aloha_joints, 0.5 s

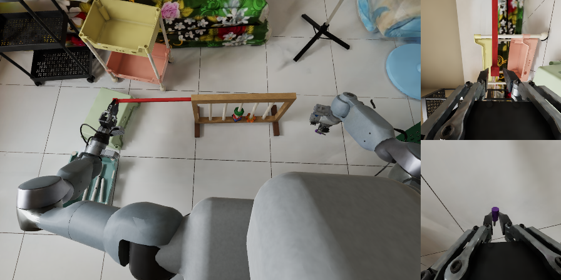R joints -11 47 -53 52 -2 -23 -57, 481 -431 72, -3 -11 -99, 97 -25 0, 16. L joints 42 -20 54 -57 12 -16 -67, 482 553 284, 98 -19 0, 0 -1 -100, 31. Camera 75 114 1201, 28 1 -96, 6 -100 0
[0.740, -0.356, 0.937, -0.998, 0.216, -0.281, -1.166, 0.30, -0.185, 0.813, -0.932, 0.902, -0.040, -0.402, -0.988, 0.15]

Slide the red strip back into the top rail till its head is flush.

[0.723, -0.364, 0.935, -0.977, 0.222, -0.293, -1.154, 0.10, -0.206, 0.659, -0.787, 1.003, 0.153, -0.226, -1.011, 0.09]
